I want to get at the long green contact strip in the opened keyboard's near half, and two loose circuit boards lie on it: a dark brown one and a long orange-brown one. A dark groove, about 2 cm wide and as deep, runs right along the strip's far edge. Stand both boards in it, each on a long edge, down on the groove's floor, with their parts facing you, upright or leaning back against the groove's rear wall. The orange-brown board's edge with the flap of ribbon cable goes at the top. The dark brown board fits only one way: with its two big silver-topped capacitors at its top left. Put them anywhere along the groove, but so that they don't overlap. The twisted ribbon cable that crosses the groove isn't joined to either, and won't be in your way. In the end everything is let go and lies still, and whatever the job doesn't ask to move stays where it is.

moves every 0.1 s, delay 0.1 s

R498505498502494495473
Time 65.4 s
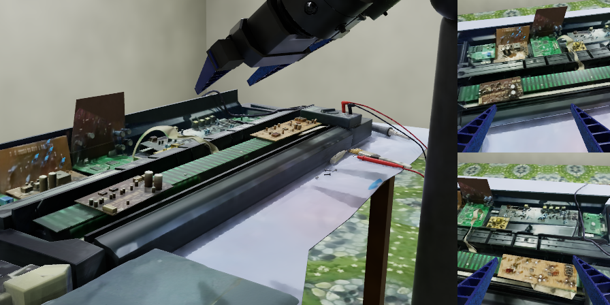C515 R535525535425558531540503591104e644483483 L499526434439558555567500574103e590463357

R497510496504488491473
R495511495505486490484e499501544
R495512495504486489500e496500544
R495511495505485489500
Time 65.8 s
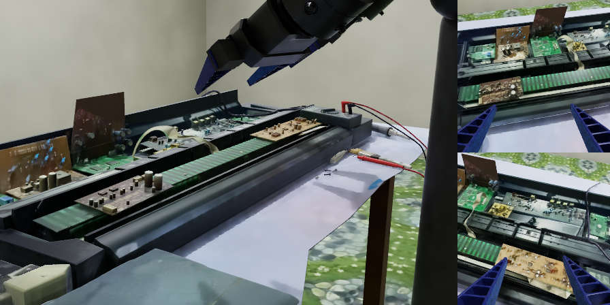C515 R534529533429567521523493597078e643483496 L499526434439558555567500574103e590463357

R495510496505485489500
R496512496504486489500
R495511496504486489500
R496512495505486489500
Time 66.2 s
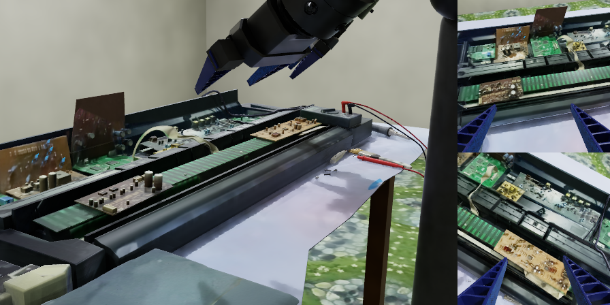C515 R532534531437577512500485599078e638483509 L499526434439558555567500574103e590463357

R495511496505485489500
R496512495504485489500
R495511497505486489500
R496511496505486489500
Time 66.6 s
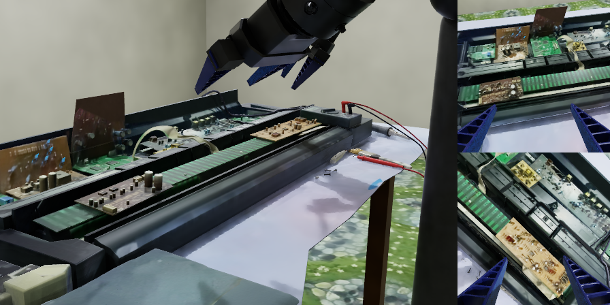C515 R531538529446584506480481596078e630483518 L499526434439558555567500574103e590463357

R495511496505486489500
R496512497504486489500
R496511496504486489500
R497511497505486489500
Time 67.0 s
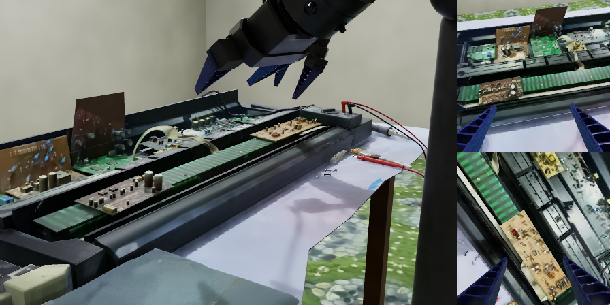C515 R530544527462592501455480587078e618482525 L499526434439558555567500574103e590463357

R496511496505486489500
R496512496504486489500
R495511496504486489500
R496510496504487489500
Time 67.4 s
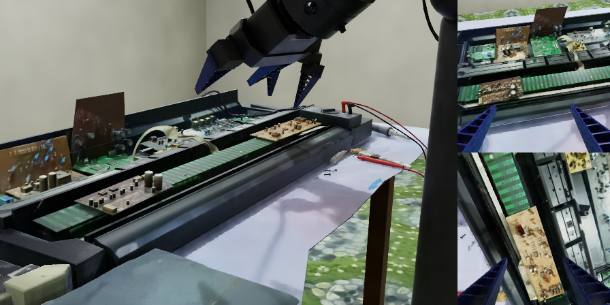C515 R528548525474597501437483576078e608481528 L499526434439558555567500574103e590463357

R497509496504489491500
R498507498503491493500
R499504499502495496500
R498503499502496497500
